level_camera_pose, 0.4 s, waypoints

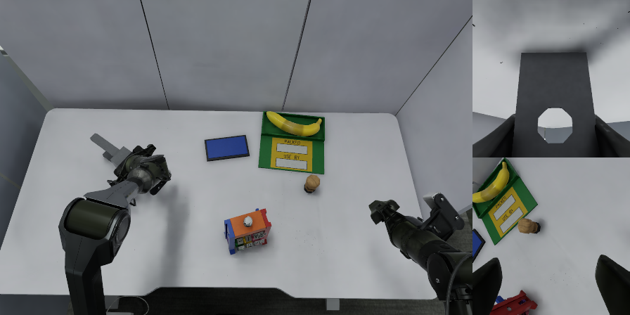R 330 685 212, -2 79 61, 68 45 -57, 74. L -303 891 437, -58 71 41, -58 0 -81, 53. Camera 952, 2 89 46, 100 -2 0
R582671303498579561568545443074 L424723359442571541442500419053

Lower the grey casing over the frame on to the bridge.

R583671303498579561568545443074 L439703358461579547457529414012
